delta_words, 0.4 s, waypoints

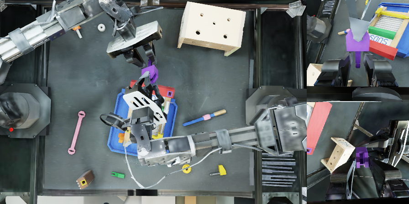R 2 591 96, 2 55 84, -47 -73 49, 25. L 4 619 134, 49 72 -50, -87 42 -26, 19. Camera 859, 2 100 5, 100 -2 0

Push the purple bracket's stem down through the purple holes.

R right 0 tipaway 0 close 25 L left 28 up 34 away 18 tipaway 1 cw 2 close 1
